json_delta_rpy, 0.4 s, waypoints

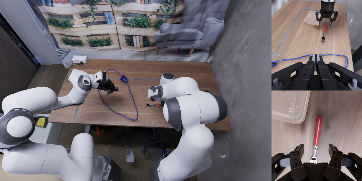R 488 -203 76, 0 0 -100, -99 -14 1, 55. L 488 148 236, 13 -76 -64, -99 -17 0, 1. Camera -92 -20 1096, 55 2 -83, 4 -100 -1

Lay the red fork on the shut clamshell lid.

{"right": {"position": {"x": 6.1, "y": 2.7, "z": -52.7}, "rotation": {"roll": 0.2, "pitch": -0.2, "yaw": -8.0}, "grip": 0.41}, "left": {"position": {"x": -0.1, "y": 0.3, "z": -0.2}, "rotation": {"roll": 0.1, "pitch": 0.0, "yaw": 0.0}}}
